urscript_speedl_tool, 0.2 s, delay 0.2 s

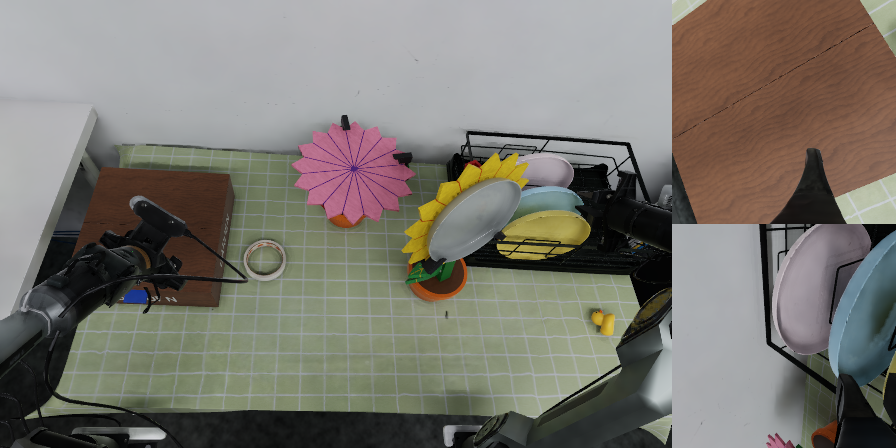R 519 653 421, -19 65 73, -1 74 -67, 18. L -251 709 304, -2 88 47, 85 26 -45, 48. Camera 893, 7 88 47, 100 -8 0

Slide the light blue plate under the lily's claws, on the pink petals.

speedl(in_tool([0.000, 0.000, 0.000, 0.00, 0.00, 0.00]), a=5) # right
rq_move(209) # right
speedl(in_tool([-0.109, -0.046, 0.047, -0.17, -0.33, -0.80]), a=5) # left
rq_move(112) # left
